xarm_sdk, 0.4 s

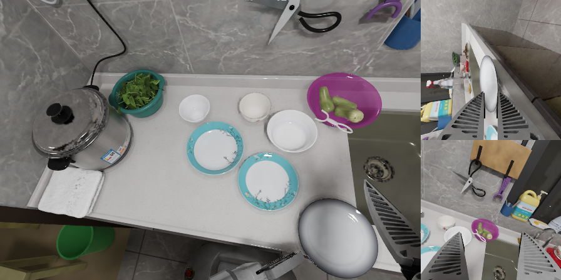R 455 -242 369, 92 -8 -37, 6 -93 35, 118. L 320 -138 52, 47 -80 -37, -19 32 -93, 26. Camera 357 1 694, 39 20 -90, 16 -98 -15
right.set_servo_cartesian([454.9, -241.7, 368.8, 136.6, -59.1, 43.0])
right.set_gripper_position(838)
left.set_servo_cartesian([320.0, -138.0, 51.8, -111.9, -0.2, -149.7])
left.set_gripper_position(182)

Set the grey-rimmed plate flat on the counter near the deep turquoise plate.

left.set_servo_cartesian([323.2, -140.2, 46.1, -112.1, 0.3, -149.6])
left.set_gripper_position(192)
